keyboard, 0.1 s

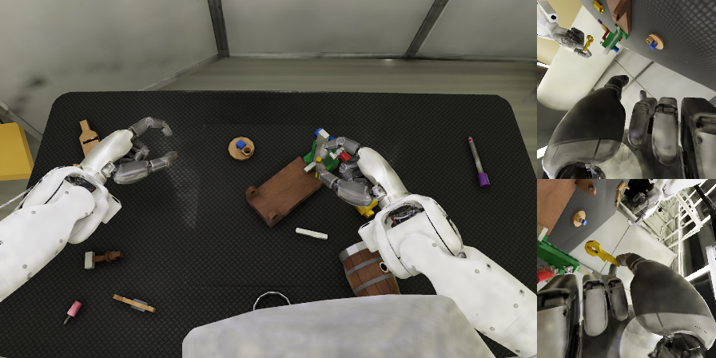R 91 596 316, -87 35 34, -40 -9 -91, 6, tips -35 -90 192, -34 -101 193, -18 -77 99, 1 -78 93, 19 -85 82. L -196 637 371, 82 49 28, -31 -2 95, 38, tips -49 75 198, -47 121 199, -21 74 101, -1 77 95, 18 83 84. Camera 786, 0 91 42, 100 0 0

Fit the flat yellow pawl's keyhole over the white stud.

R> d14 r3 s2 i1 e4 j1 x6 L> z3
